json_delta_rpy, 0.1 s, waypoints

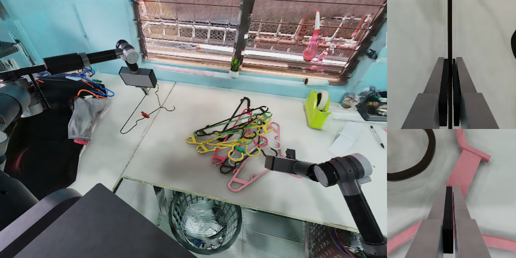R 656 -14 22, 62 23 -75, 34 -94 0, 0. L 698 705 52, 33 11 -94, 35 -93 2, 3. Base. Head 33 44. Camera 130 44 596, 61 39 -69, 54 -84 1

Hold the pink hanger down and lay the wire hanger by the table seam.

{"right": {"rotation": {"roll": -0.4, "pitch": 0.5, "yaw": -0.1}}, "left": {"position": {"x": 2.5, "y": 0.1, "z": -25.8}, "rotation": {"roll": 0.0, "pitch": 0.1, "yaw": 0.2}, "grip": 0.00}, "base": {"forward": -0.1, "left": 0.1, "turn_left": 0.0}, "head": {"pan": -0.1, "tilt": -0.1}}
